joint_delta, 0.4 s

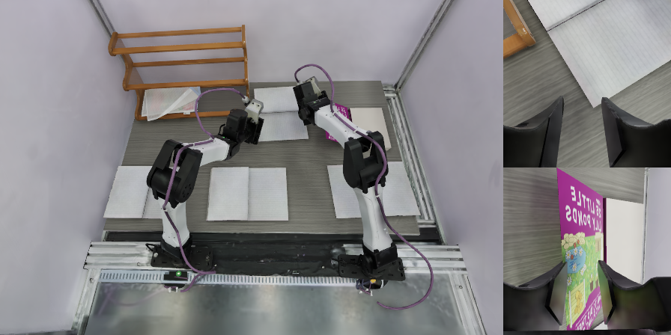R joints 24 135 114 -33 45 -7, 545 -194 95, 67 -46 -58, 1 -78 63, 31. L joints -24 112 65 17 1 1, 477 89 74, 78 -38 -50, -43 -90 0, 39. Camera -154 23 949, 47 7 -88, 6 -100 -5

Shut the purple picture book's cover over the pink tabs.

R434467554452376471499 L500500500500500500501
